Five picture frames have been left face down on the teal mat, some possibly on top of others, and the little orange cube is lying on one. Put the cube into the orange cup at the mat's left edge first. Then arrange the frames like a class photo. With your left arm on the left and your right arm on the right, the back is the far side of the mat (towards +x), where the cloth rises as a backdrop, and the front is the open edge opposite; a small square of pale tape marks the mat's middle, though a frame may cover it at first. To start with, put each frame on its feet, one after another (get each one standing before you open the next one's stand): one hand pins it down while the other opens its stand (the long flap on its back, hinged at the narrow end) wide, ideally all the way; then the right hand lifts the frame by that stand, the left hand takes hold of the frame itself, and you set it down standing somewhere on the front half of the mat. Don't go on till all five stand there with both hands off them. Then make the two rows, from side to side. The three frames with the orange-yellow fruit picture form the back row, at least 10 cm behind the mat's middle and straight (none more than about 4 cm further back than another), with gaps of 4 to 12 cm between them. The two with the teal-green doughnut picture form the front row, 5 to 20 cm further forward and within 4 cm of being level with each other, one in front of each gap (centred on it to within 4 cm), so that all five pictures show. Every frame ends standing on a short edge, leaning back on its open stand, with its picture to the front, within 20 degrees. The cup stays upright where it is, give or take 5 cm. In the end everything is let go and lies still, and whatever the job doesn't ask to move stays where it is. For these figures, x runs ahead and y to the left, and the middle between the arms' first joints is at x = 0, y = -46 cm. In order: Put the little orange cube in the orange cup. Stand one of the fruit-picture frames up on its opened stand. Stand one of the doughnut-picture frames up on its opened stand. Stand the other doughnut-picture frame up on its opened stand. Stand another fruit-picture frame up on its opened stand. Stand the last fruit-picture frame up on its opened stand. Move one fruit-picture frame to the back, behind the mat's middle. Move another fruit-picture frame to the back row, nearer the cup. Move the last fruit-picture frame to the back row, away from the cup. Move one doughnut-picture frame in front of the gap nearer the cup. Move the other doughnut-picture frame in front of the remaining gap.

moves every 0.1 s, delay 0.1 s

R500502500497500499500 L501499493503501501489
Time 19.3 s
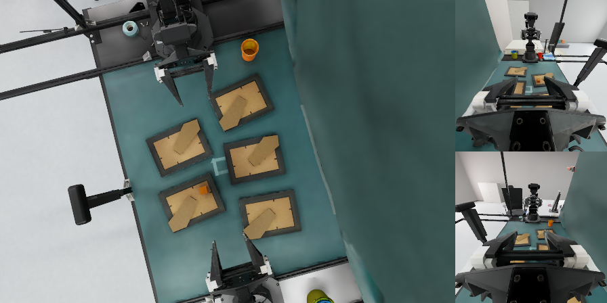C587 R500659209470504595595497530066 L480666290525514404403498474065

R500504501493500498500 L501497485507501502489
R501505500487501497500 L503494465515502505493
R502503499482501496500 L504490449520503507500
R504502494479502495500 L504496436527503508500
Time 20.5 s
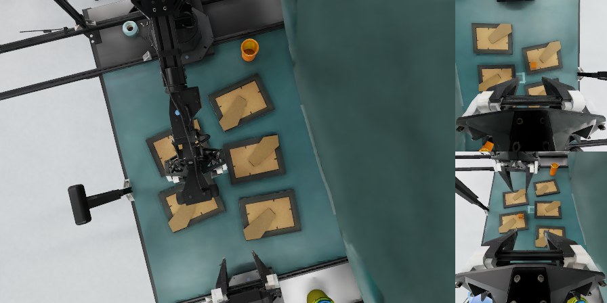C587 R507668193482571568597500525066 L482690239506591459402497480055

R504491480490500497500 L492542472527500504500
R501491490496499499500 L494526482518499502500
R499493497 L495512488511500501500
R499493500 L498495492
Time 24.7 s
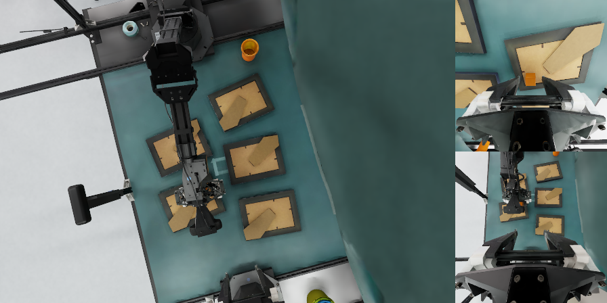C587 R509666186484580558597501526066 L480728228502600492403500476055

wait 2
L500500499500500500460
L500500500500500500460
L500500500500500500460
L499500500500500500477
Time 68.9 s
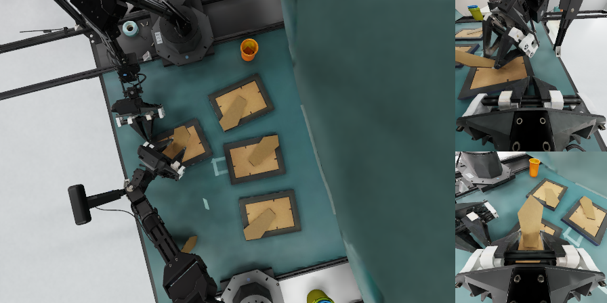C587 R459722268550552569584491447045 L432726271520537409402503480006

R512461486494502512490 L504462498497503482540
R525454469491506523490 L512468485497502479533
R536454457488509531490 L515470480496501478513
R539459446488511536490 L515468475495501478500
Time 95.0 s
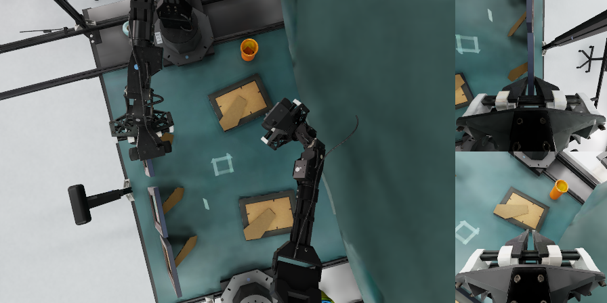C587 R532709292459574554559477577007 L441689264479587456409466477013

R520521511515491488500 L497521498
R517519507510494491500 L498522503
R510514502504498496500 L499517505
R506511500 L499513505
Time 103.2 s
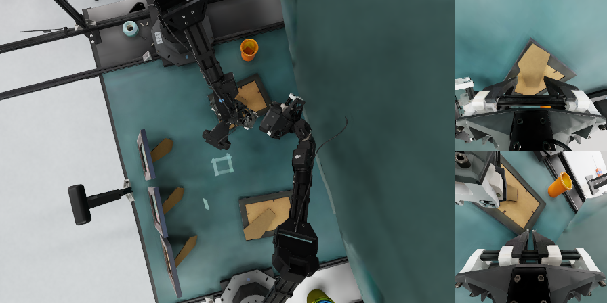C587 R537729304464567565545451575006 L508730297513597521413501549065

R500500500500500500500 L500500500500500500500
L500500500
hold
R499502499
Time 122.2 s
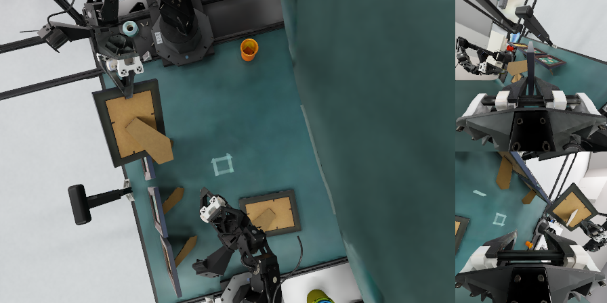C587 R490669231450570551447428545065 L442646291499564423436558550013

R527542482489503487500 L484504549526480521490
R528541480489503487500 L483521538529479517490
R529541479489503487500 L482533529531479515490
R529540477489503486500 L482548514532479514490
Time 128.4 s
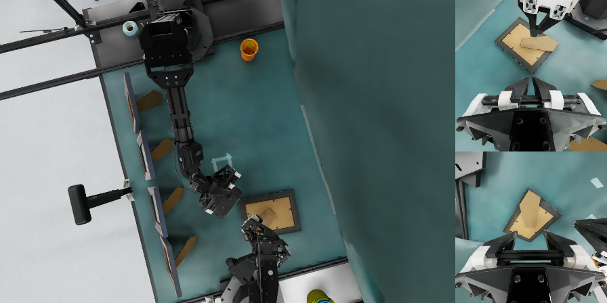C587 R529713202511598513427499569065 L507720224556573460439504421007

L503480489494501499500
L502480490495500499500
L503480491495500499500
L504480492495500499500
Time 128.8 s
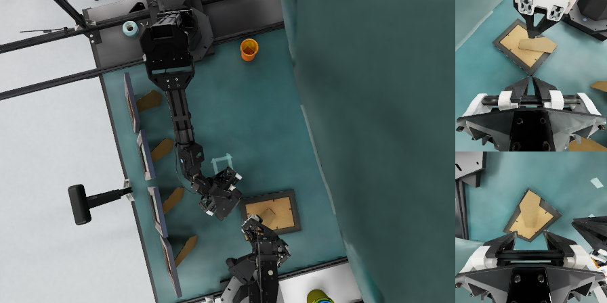C587 R529713202511598513427499569065 L507720222556572459438504421007

L503484494496500499500
L502486496496500499500
L500487496497500499500
L500490497
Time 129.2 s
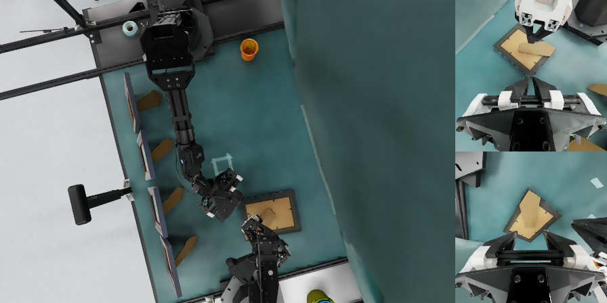C587 R529713202511598513427499569065 L508718221557570458438502421007

L499494499
L499497500
hold
hold
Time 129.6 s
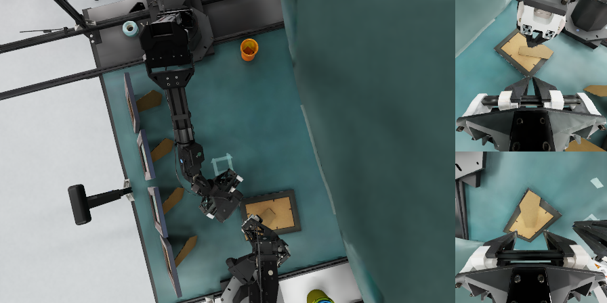C587 R529713202511598513427499569065 L508716220557569456438501421007

hold
R501507500501501499500 L503507500
R503514499 L507513499
R504526500501500499500 L513525496
R505535501 L519537493
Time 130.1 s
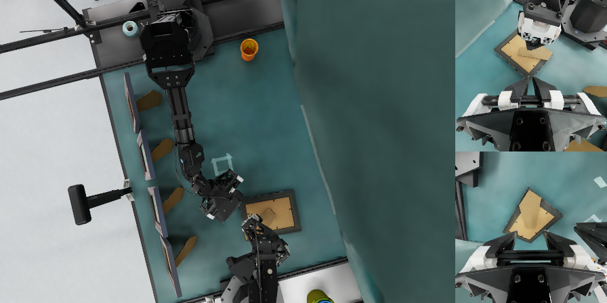C587 R530716202512598514427499569065 L509716219557568455438500421007

R505535502 L519540493
R504531501 L515537494
R503525500 L508531496
R502521500 L504528498
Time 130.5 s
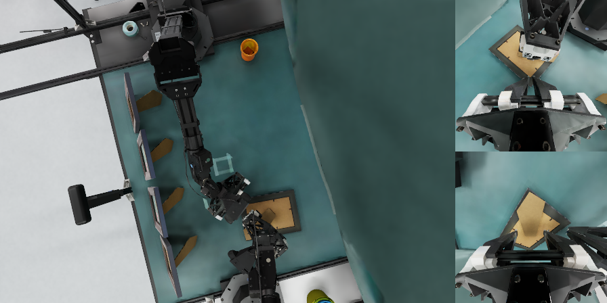C587 R531727203512598515427499568065 L514725217558569455439500421007

R502515499 L503524500
R501511499 L502522501
R501509499 L502520502
R501511497 L502520502
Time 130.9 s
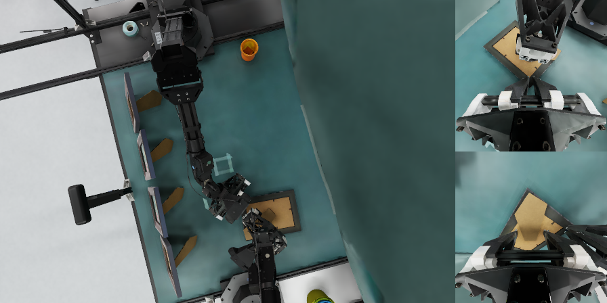C587 R531731204513598516427499568065 L515729216558568455438500421007

R500500500500500500500 L500500500500500500500
R500500500 L500500500
R500498499
R500497499
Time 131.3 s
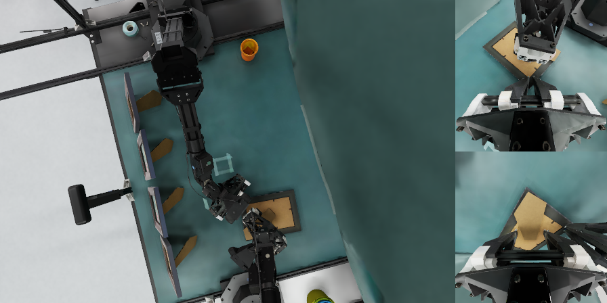C587 R531730204513598516427498569065 L515729216558568455438500421007

R500497499
R500497501
R500497501
R500499501 L500503501
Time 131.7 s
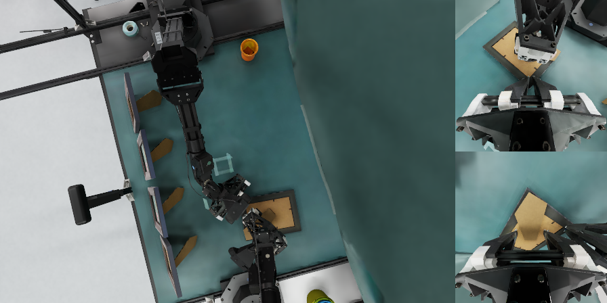C587 R531730203513598516427499569065 L515729216558568455438500421007

R500501501 L501505501
L501509502
L501511502
R500502498 L501514503502500501500
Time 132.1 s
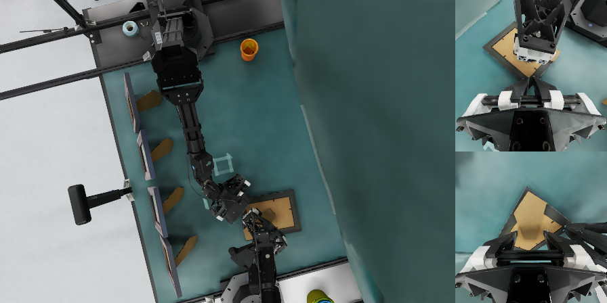C587 R531730204513598517427498568065 L515729215558568454438499421007

R500502498 L501518504503500501500
R500501498499500500460 L502520505503500501500
R500501499499500500460 L501521505504500501500
R500501499499500500460 L501521505504499501500
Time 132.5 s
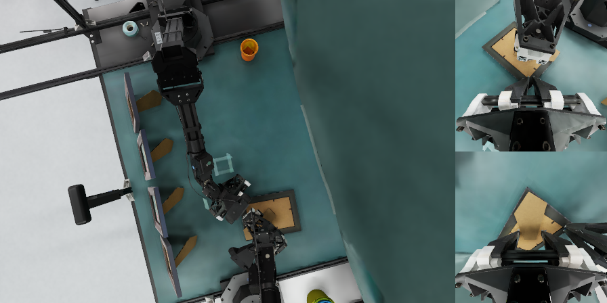C587 R532730204513598516427498568049 L515729215557568454438499422007

R500500500500500500460 L501523506504499501500
R500500500500500500460 L501522506504499501500
R500500500500501500460 L501522507504500501500
L501522507504500501500
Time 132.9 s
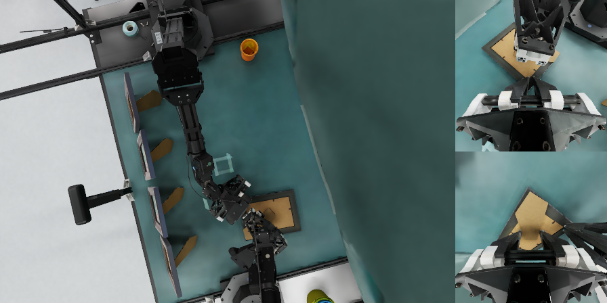C587 R532730204513598516427498568045 L515729215558567454438499421007

L501521507503499501500
L501521507503499502500
L500521507504499502500
L500521508504499502500
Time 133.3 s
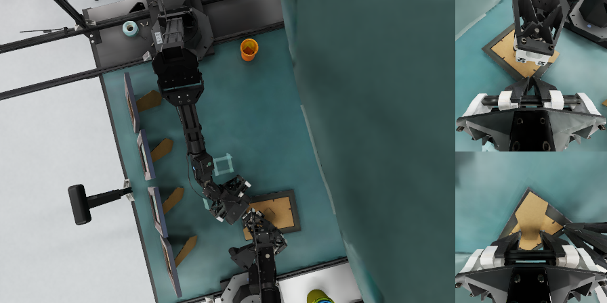C587 R532730204513598516427498568045 L515729214558567454438500422007

L500521508503499502500
L500521508504499502500
L499521508504499502500
L500521508504499502500
L500522508504499502500
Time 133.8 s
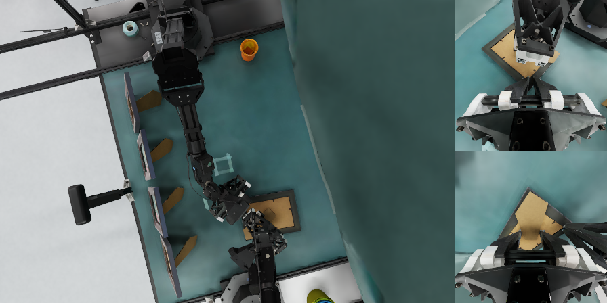C587 R532730204513598516427498568045 L515729214558567454438499422007

L500521508504499501500
L500521508504499501500
L500520508503499501500
L499521508503499502500
L499521508504499502500
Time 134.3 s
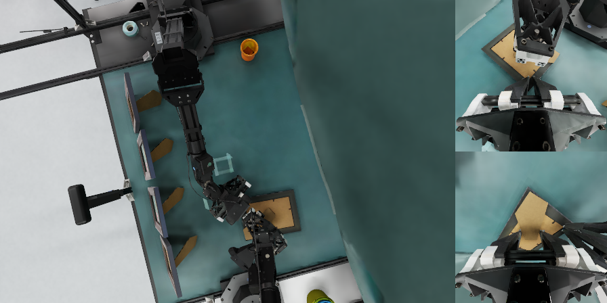C587 R532731204513598516427499568045 L515729214558567453438499422007

R500500500 L500500500500500500500
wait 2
L500502501
R500498500498500502490 L499508504502500501500
R500496500496500504490 L499515506503499502500
R501493501491499510490 L499519508504499502500
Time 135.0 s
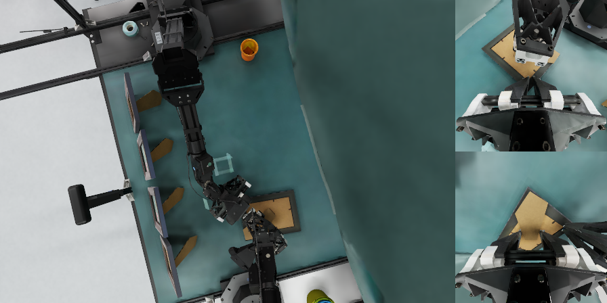C587 R531730203512598515428498569045 L515729214558567453438499422007

R502490502486498514490 L499522510504499502500
R503488503482498518490 L499522509504499502500
R503486503480498520490 L499523509505499502500
R505486505480499521490 L500522509504499502500
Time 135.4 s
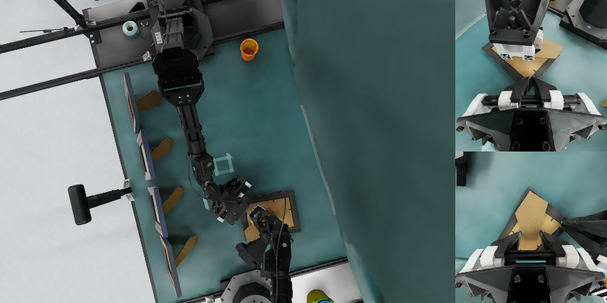C587 R532728204494600497428498569045 L515729214558567453438499422007

R506487506480499521490 L499523510504499502500
R507488507481498521490 L500524510504499502500
R508488507481498521490 L499523509504499502500
R507490507485499517490 L499522509504499502500
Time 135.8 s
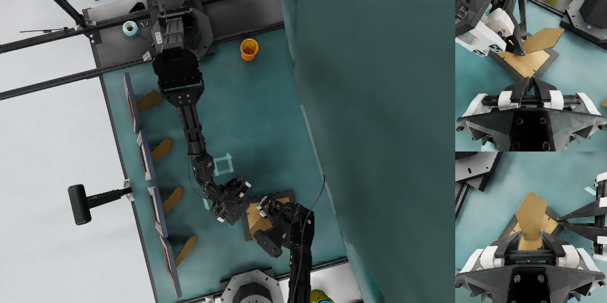C587 R533725205469590471428497569045 L515729214558567453438499422007

R507492507489499514490 L498523509504500502500
R506494505494499508490 L499523509505499502500
R505495505498499503490 L499522509504499502500
R504496504 L497518511505499502500
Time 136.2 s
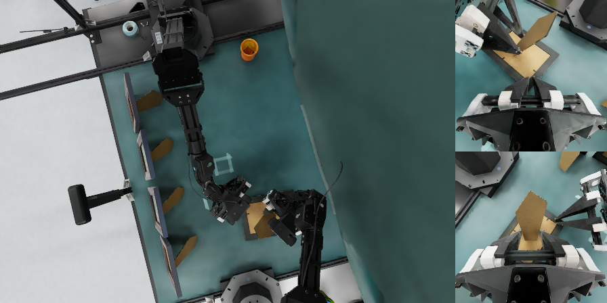C587 R534723206455579458428496569045 L515729214558567453438499422007

R504496504 L494513513505499502500
R504492503503499499490 L488495518505499501500
R504488503503499499490 L483477522505499500500
R505476513502503497490 L486459524512497492540
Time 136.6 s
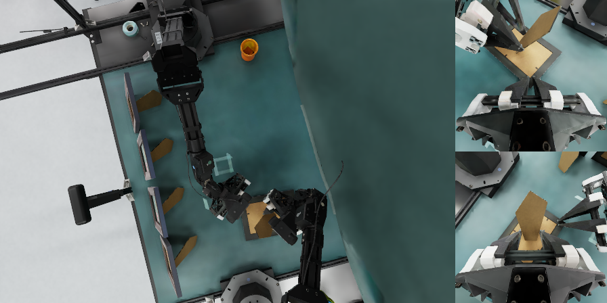C587 R534723206455578457428496569045 L514729218558569457439501421006

R506465524501507494490 L492444523518496485540
R506463546500516487490 L496443527525492481533
R505465563499524483490 L498443528529489481513
R500468574498528482490 L491443533532487484500
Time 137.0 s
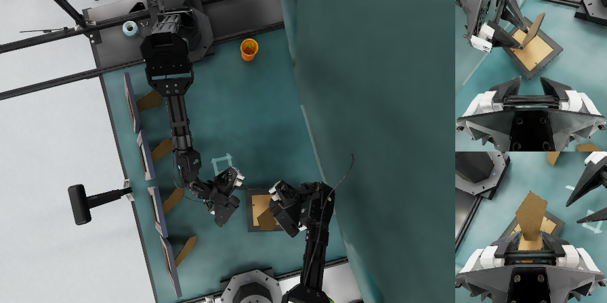C587 R537716215457582462441507580045 L512714227571567479447532421049

R496469577498531483490 L484446538534486487500
R491469573498532484490 L472452543536485493500
R488468570500533485490 L464452545537484497500
R485468562501534487490 L460457542533484501500
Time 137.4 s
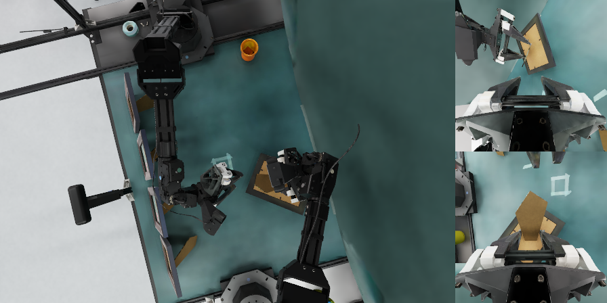C587 R537708240462588472483523596045 L507695241580557519465570437051

R483468556501535489490 L458462538528485503500
R481469548502535491490 L469474526518490502500
R480470543502536492490 L479484516511494501500
R480472539503536494490 L489493507505497500500
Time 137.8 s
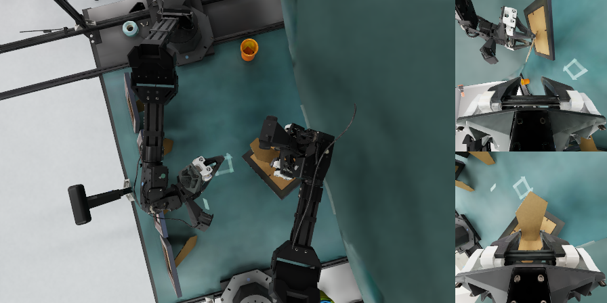C587 R533702258466593485533527591045 L495683253572550548470585457051

R480473536504536496490 L495497502503498500500
R481474532505536498490 L497500500
R483474529505537499490 L498500499
R483475527505537501490
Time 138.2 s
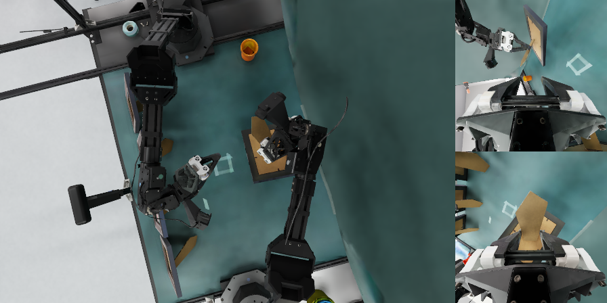C587 R529699269467595499574526562045 L493682254571549551470586459051

R484474525505537502490
R485472523506535503490
R485470521506532504490
R487468515507523503490
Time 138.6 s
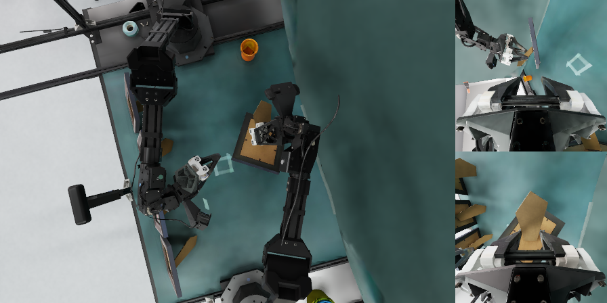C587 R526699276469594512594529520045 L493682254571548551470586459051

R489466511508515503490
R491468507508507501490
R491468504508502500490
R492469502508499500490
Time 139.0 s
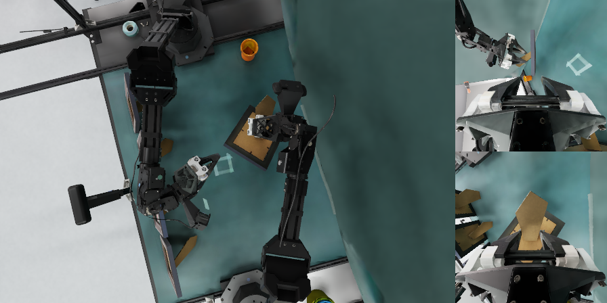C587 R524699279469593518595531501045 L493682254571548551471587460051

R492469502507498500490
R493470502507498499490
R494469503507498499490
R494474503507499500490
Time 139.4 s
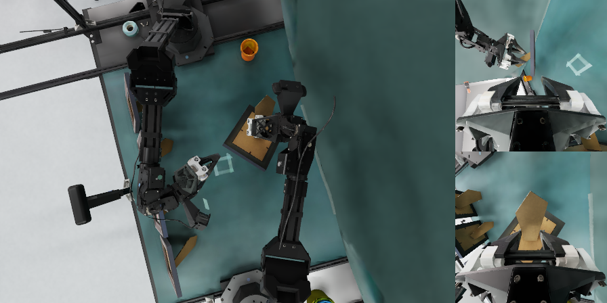C587 R524696279469593519595531501045 L493682254571548551471587460051

R497483502505499500490
R500491502
hold
hold
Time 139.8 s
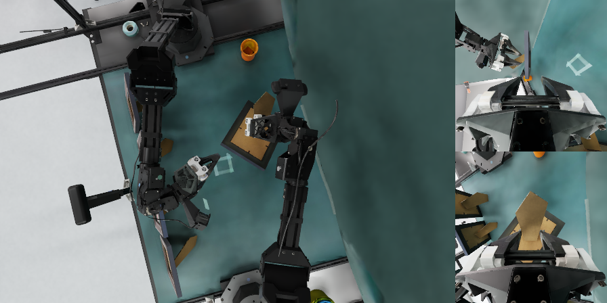C587 R522691280469592524595531504045 L493682254571548551471587460051

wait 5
R500502500
hold
hold
L506500504
L512501507499500500500
L526504516498499501500
R500502500 L537503524497498502500
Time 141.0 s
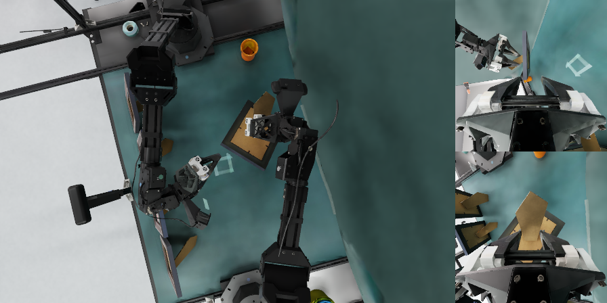C587 R522690280469592524595531504045 L494684254572548550471587460051

L540506527498498502500
L537510527
L524509520
L514505514
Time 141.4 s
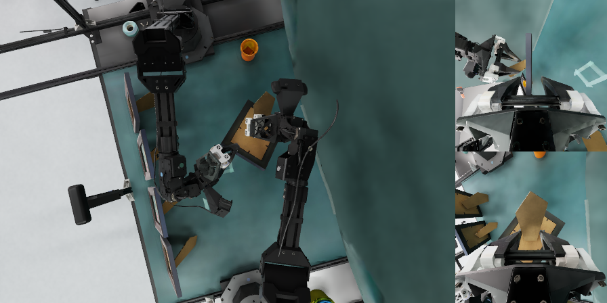C587 R522690280469592524595531504045 L506688262571550551470586458051

L506500508
L503497505
L502495505
L502495505
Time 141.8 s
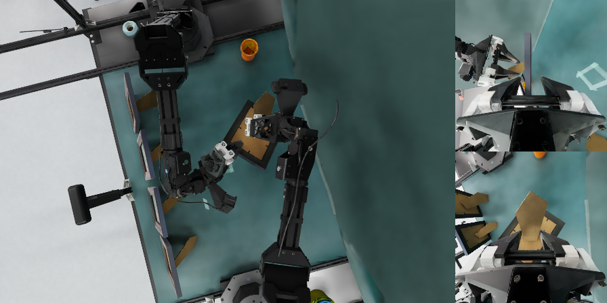C587 R522690280469592524595531504045 L508689263571550550470586458051

L502495505499499500460
L502495505499499500460
L502497503499500500462
L502498503500500500481
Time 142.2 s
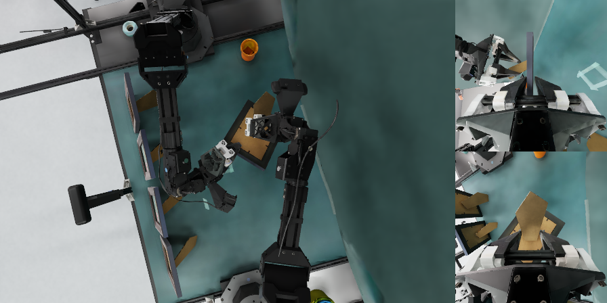C587 R522690280469592524595531504045 L508688264571550550470585457016

L501500502500500500488
L501500501500499500487
L501499501500499500487
hold
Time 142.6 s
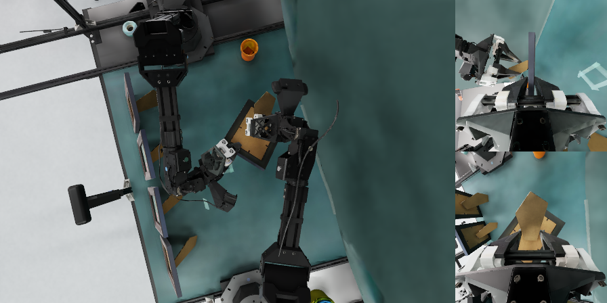C587 R523690280469592525595531504045 L508688264571550550469585457013

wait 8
R500501499499500500522
R500500499499500500522
R502496498499500500519
R504491499 L498500496
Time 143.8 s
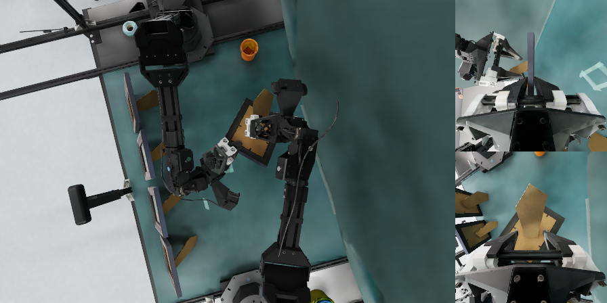C587 R522690279469592523595531504063 L509688266569550552470585457013

R509476496 L496500494499503499490
R514462492 L495500494499503500490
R516463492 L496498496499502502490
R515469494502502500500 L496496498499501505490
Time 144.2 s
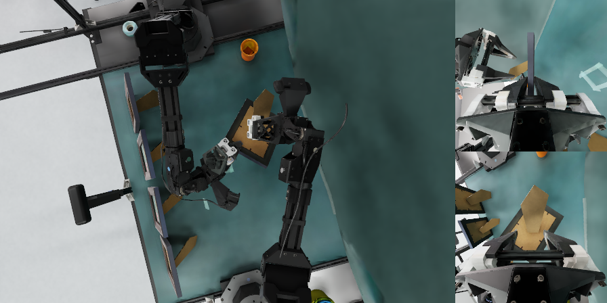C587 R524683277468592522595531506065 L509688265569551551470585457013

R509480497 L493487500497501516490
R505487499 L489478502495501526490
R503487497 L485465502490504533490
R503485493502501499500 L484459501487507537490
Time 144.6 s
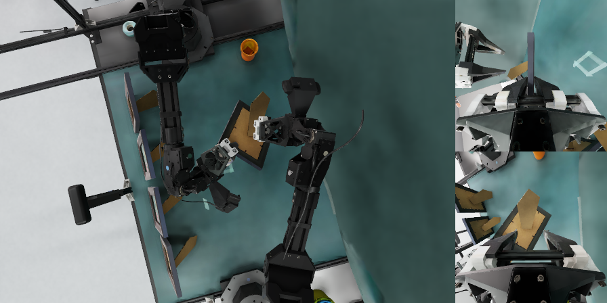C587 R526679276468592522595531505065 L505684264559565548451576456013

R508475479503500497500 L481462497485513537490
R510468466504499495500 L479468495483517535490
R512463448505498493500 L476481489480521532490
R514461435505497492500 L474491485478522530490
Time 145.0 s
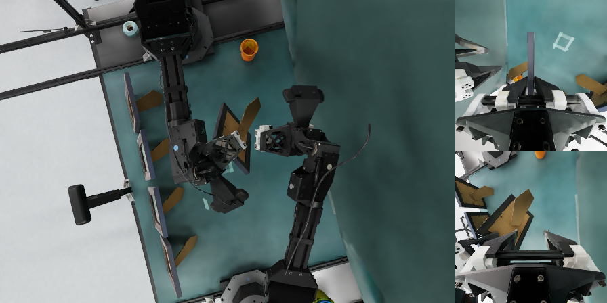C587 R527672268471593524596528508065 L499673263530591528419540457013

R512469425505496491500 L471508481475521529490
R510479421504496491500 L468521480472519529490
R507492419503496491500 L467532479468511527490
R506501418502496491500 L467538480466504526490
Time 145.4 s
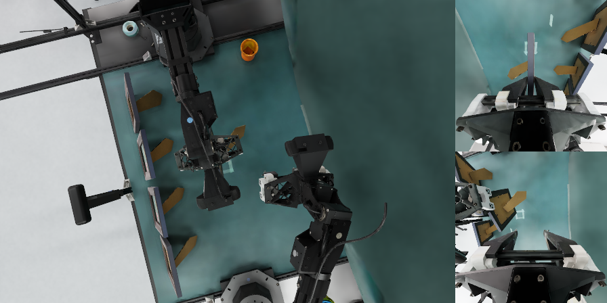C587 R530660243479593529597517516065 L489676257501600494403499474013

R504512419502496491500 L475535486471497520490
R502520420501496492500 L483529490476493516490
R501526430500497493500 L491524495484493510490
R501530439499497494500 L496522497490495507490
